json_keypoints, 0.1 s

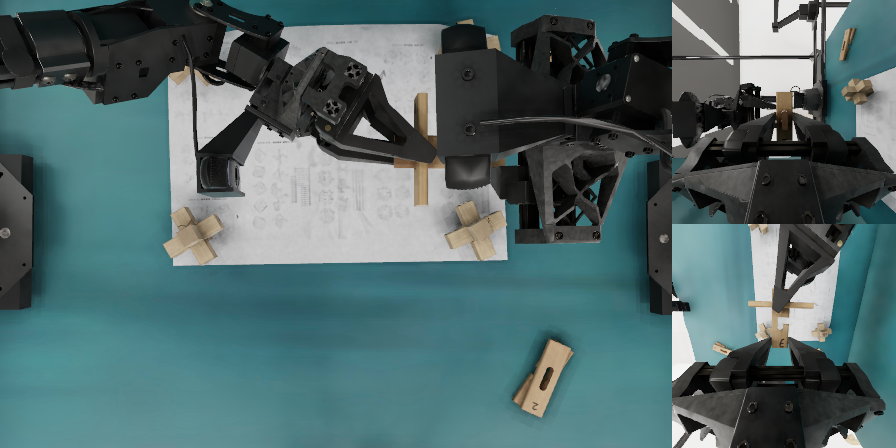R 69 -123 242, -1 30 -96, 100 2 -1, 27. L 68 -59 232, -50 -87 0, 0 0 -100, 27. Camera -4 6 698, 2 0 -100, 1 -100 0
{"right": {"points": [70.2, -158.8, 356.2, 45.1, -123.8, 241.8, 91.9, -122.9, 241.4]}, "left": {"points": [127.6, 45.4, 232.6, 67.8, -58.5, 209.0, 67.8, -58.6, 255.7]}}

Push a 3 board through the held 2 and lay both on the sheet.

{"right": {"points": [70.3, -148.0, 356.8, 58.6, -111.5, 242.7, 78.6, -111.0, 242.6]}, "left": {"points": [125.6, 45.4, 232.2, 65.8, -58.6, 222.0, 65.8, -58.7, 242.0]}}
